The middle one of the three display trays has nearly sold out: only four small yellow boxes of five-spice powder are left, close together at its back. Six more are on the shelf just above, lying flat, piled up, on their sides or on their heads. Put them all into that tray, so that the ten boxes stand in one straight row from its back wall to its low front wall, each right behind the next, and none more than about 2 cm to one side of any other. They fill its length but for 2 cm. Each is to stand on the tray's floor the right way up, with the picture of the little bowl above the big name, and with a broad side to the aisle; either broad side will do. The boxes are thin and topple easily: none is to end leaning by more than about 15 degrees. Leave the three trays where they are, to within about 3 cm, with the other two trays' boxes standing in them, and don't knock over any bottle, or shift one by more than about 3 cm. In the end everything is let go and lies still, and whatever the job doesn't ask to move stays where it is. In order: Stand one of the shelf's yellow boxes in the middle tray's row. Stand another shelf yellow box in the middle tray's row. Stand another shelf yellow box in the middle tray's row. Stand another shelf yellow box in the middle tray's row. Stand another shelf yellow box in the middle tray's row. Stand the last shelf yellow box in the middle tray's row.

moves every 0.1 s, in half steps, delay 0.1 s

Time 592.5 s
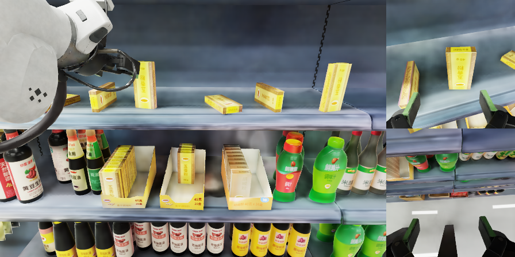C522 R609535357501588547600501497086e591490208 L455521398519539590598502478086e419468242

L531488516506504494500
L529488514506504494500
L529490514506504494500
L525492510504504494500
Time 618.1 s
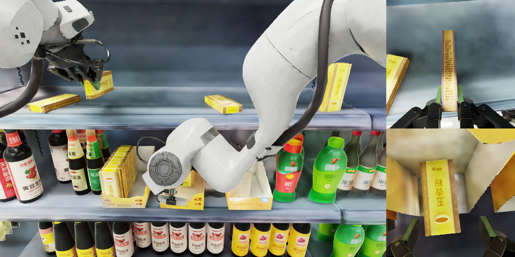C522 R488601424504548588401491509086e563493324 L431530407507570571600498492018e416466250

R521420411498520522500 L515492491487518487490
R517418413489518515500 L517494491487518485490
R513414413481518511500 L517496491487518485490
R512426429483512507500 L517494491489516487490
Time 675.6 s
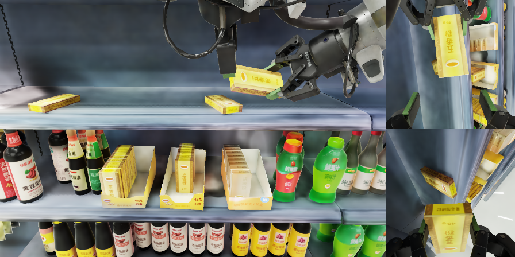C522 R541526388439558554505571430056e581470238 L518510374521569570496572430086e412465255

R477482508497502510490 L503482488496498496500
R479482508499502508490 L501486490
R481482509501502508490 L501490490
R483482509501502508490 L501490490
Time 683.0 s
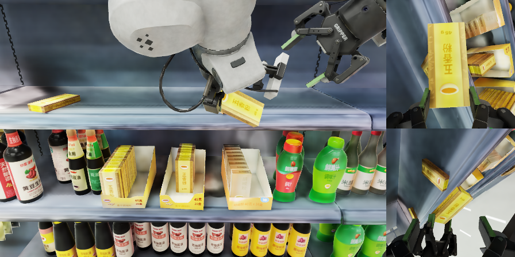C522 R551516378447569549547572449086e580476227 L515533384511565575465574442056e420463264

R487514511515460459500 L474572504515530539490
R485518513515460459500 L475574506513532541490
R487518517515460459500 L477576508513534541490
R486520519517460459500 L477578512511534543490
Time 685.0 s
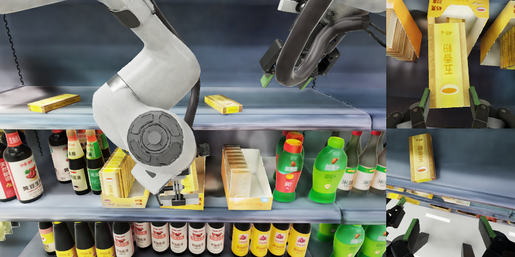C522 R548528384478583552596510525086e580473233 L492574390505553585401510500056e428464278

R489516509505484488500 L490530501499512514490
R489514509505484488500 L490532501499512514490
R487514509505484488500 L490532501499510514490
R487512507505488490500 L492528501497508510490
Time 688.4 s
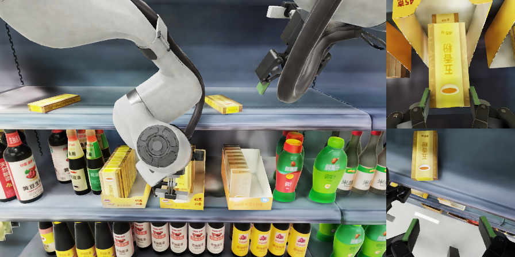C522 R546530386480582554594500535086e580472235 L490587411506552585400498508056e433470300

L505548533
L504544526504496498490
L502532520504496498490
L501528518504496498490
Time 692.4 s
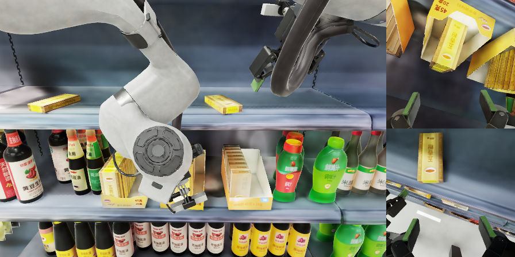C522 R543529386479583552593502536086e580471237 L487581394499554584409535477086e430465284

R485506517498498502500 L442420451489462467500
R483506517 L435414455489462465500
R482506519 L431412460489462465500
R480508519 L429414464491464463500
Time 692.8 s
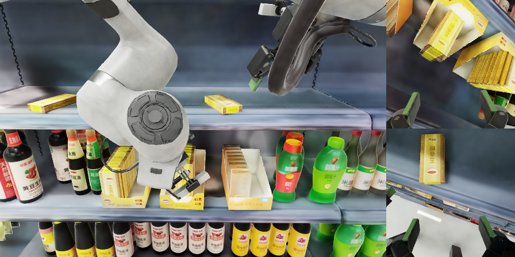C522 R542529387478583551593502536086e580470238 L480572390492559580423548458086e425464272

R480508519 L428420470491464463500
R482508521 L428424474491464463500
R482506521 L429432480491464463500
R484506523498502500500 L433436487491464461500
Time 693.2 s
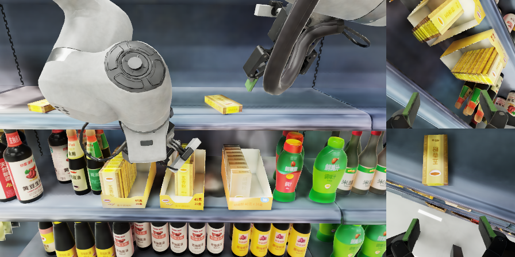C522 R539529388478583551593503536086e580470240 L470562388487565575444558441086e418464260

R484506523 L435440491493466461500
R484508523 L436444495493466461500
R482508523 L436446499493466461500
R482508523 L436448501493466461500
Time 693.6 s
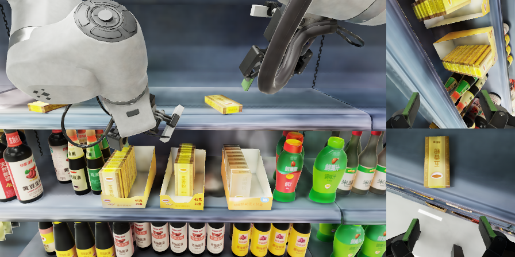C522 R538529389478584550593503536086e580469241 L459554389485570570470564429086e413465253

R482508523 L432450501491466463500
R482506525 L432450503491464463500
R482506525 L432448503493464463500
R482506525502500500500 L431446505493464461500
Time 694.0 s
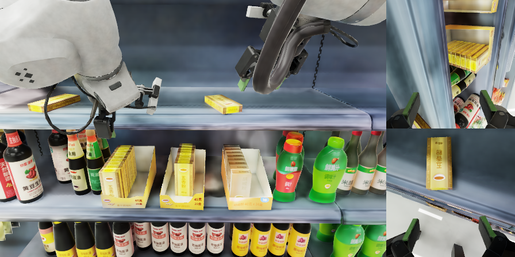C522 R536530390479584550593503536086e579469243 L448549391486576564498564424086e409466249

R482508525 L431446505493466461500
R482508527 L429448505493466461500
R482508527504502500500 L430448503493466461500
R482506529 L428448500493466459500
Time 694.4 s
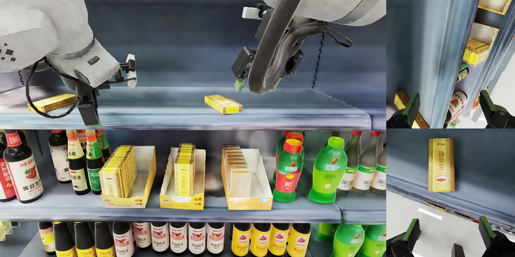C522 R534530391479584549593502536086e579468245 L436544392489580559527559424086e405468247

R482506529 L428448498493466459500
R482506527506500500500 L428448494493466459500
R482506529 L426448492495466458500
R482508527 L427448490495466458500
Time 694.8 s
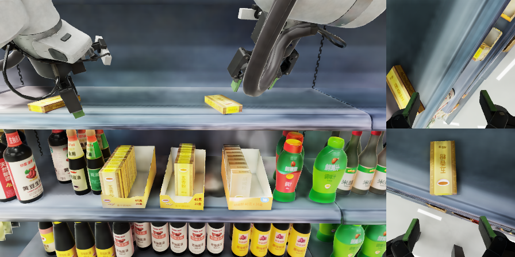C522 R532531392480584550594502535086e578468246 L423540393493584554552549430086e401469244

R480508527 L425448488495466458500
R480508527 L423448486497464456500
R480506529506502500500 L421448486497464456500
R482506529 L419450484497462456500
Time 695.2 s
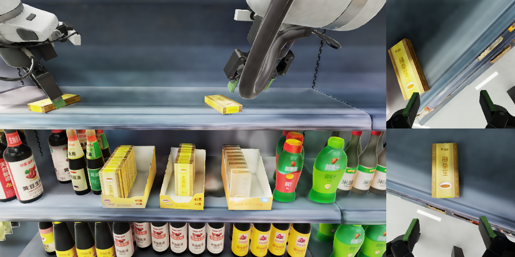C522 R530531393480584551594501535086e578467248 L411536392501586550573534440086e397471242

R482506529 L423452482497464458500
R482506527 L433454483499468462500
R484506525 L445456486501474468500
R486504523 L467460489502482476500
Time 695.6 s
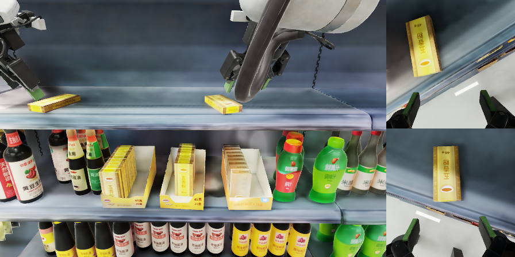C522 R529532395481583552594500534086e577467249 L399533390508587549587517454086e395473239

R488504523 L475462492502486480500
R488504521 L479464492501486482500
R488504521 L477466492501488482500
R488504521 L477466492503488484500
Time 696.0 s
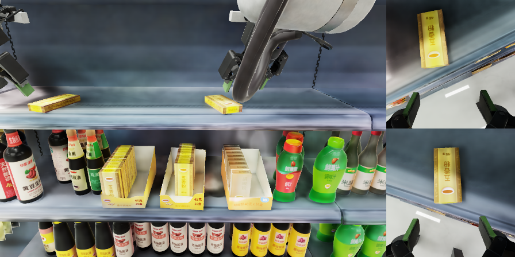C522 R528532396481583552594500534086e577467250 L394531389512587548591510461086e394474238

R488504521 L478466494503490484500
R488504521 L480466494503490484500
R488504519 L482464495503492486500
R490504519 L483464493505492486500
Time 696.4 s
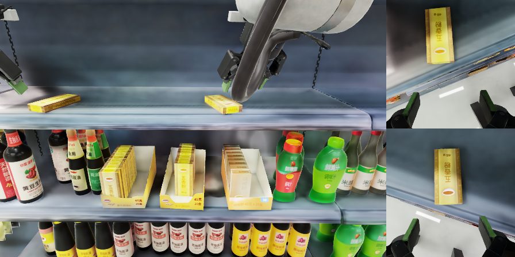C522 R528532396481583552594500534086e577467251 L391531388514587548594505465086e394474238

R490504519 L488466495505494488500
R491504517 L494468496505496490500
R493506515 L498470496505498492500
R495504510 L500470496505498492500
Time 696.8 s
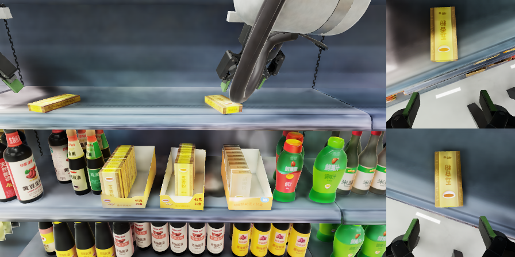C522 R527532397481583553594500534086e577467252 L389530388515586548595502468086e394474237

R498502506 L500470496504498494500
L500470498504498494500
L498474496504498496500
L500482496
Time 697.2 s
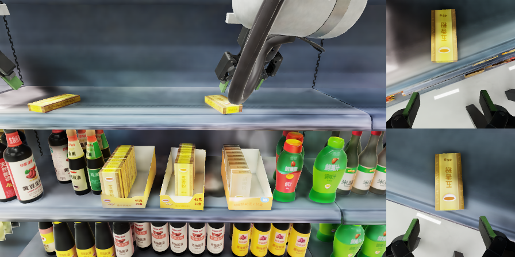C522 R526532399480583553594501535086e577466254 L389528388516585549595500469086e394474237

L502490498
L502498498
L502502500
L502504502
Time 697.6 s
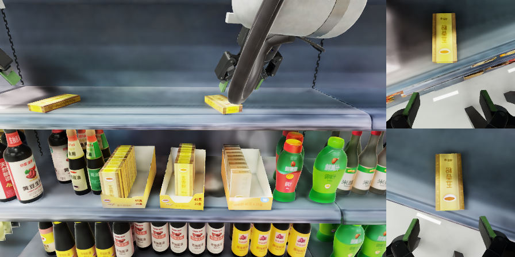C522 R526532399480583553594501535086e577466254 L389526387517585550595500469086e394475236

L500504502
L500504502
L498504502
L498504502
L498504502
L498504502
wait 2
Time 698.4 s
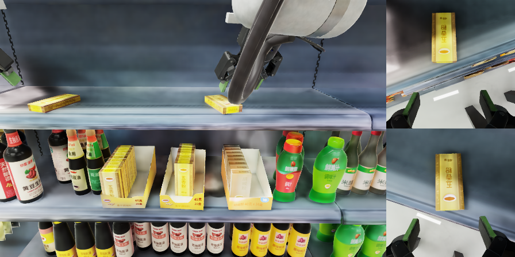C522 R526532399480583553594501535086e577466254 L389526387516585550595500469086e394475236

hold
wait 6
R497524512
R492540525
R490540529
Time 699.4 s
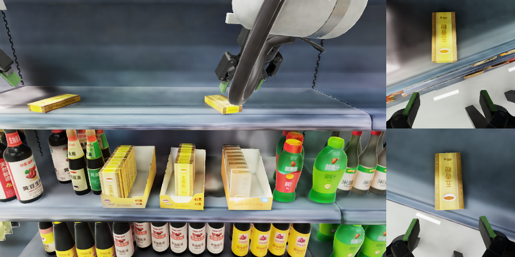C522 R527533399481583553594500534086e576466254 L389526387516585550595500469086e394475236

R485546535
R483544539
R483538537
R481534535
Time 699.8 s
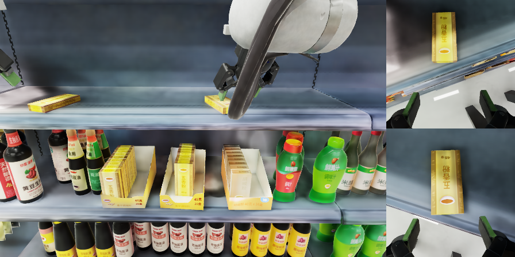C522 R526539402482583553594499534086e576466259 L389526387516585550595500469086e394475236

R482528531
R482522529
R482518527
R482516527
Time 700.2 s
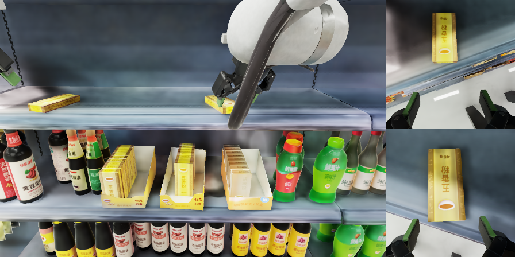C522 R526544404482583553594498534086e576465263 L389526387516585550595500469086e394475236

R482514527
R482512525
R482510525
R482506523
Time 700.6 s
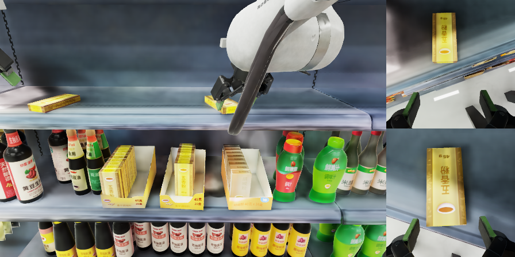C522 R525546405483583553594498534086e576465266 L389526387516585550595500469086e394475236

R482504521
R482500519
R485498517
R485498517
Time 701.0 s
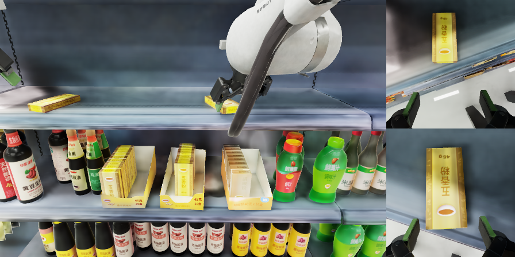C522 R525547406482583553594498534086e577465267 L389526387516585550595500469086e394475236

R485498517502498506460
R487500515502498504460
R491502509500498504460
R496502506500500502469
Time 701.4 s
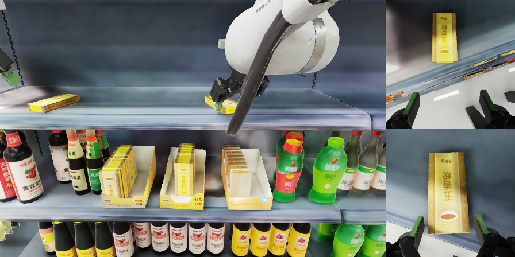C522 R524547408481582553594500534069e577465269 L389526387516585550595500469086e394475236

R498500502500500500478
R500498498500500500486
R500498496500500500486
R502498496500500500487
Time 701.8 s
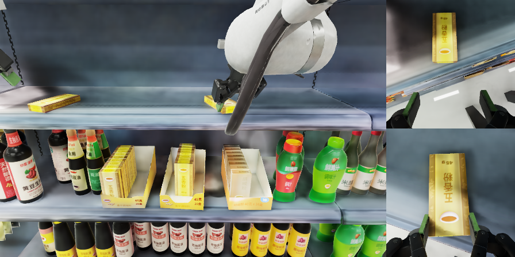C522 R523547408480582553594501535056e578465270 L389526387516585550595500469086e394475236

R502498496
R500498496
R500498496
R502498496
R502498496
R500498496
R500498496
R502498496
R502498496
R502500496
R504500498
R504500498
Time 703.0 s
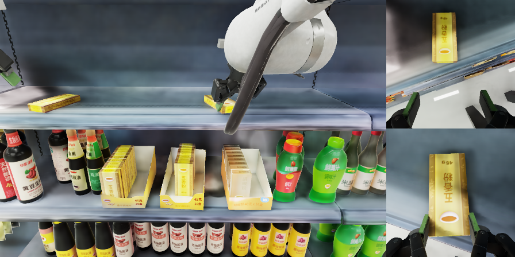C522 R523546408479582553594501534056e578465270 L389526387516585550595500469086e394475236

R504502498
R502502496
R502502496
hold
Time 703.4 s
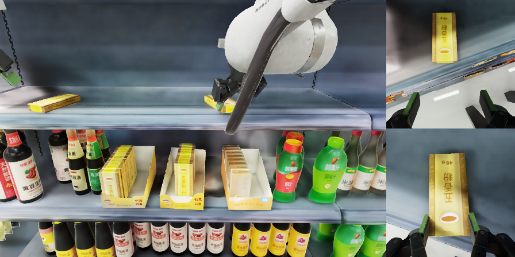C522 R523546408480582553594501535056e578465270 L389526387516585550595500469086e394475236

hold
hold
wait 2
R502478494 L500500502
R505454488 L500502504
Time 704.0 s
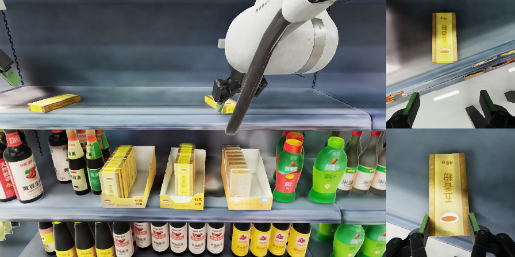C522 R523546408480582553594501535056e578465269 L389526387516585550595500469086e394475236

R499440468500494494490 L502504504
R492436449501488490490 L502504506
R481444430499478484490 L502504506
R478452418498472480490 L501504508498498502500
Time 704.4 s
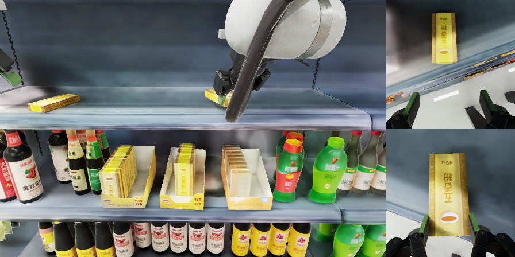C522 R523540403480583552592498538056e577465262 L389527388516585550595500469086e394475236

R478464416498464478490 L501504508
R480472416498460476490 L499504510
R482484424498456476490 L499504510
R481492430498454476490 L501504510
